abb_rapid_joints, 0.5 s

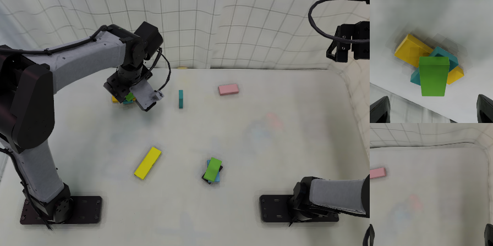R joints -13 77 99 -85 -6 -10, 271 -359 320, 46 -1 -89, -3 -100 -1, 98. L joints -32 109 81 -57 -19 101, 341 159 82, 23 23 -95, -74 67 -2, 76. Camera -91 4 738, 43 -2 -90, -1 -100 2
T_ROB_R: MoveAbsJ [-13.5,77.0,98.8,-84.9,-5.8,-10.2], vmax, fine, tool0;
T_ROB_R: g_MoveTo 98.2;
T_ROB_L: MoveAbsJ [-32.3,109.4,80.5,-56.6,-18.5,100.8], vmax, fine, tool0;
T_ROB_L: g_MoveTo 75.9;

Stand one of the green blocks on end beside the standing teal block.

T_ROB_L: MoveAbsJ [-32.2,111.3,76.9,-51.5,-19.4,101.5], vmax, fine, tool0;
T_ROB_L: g_MoveTo 76.5;
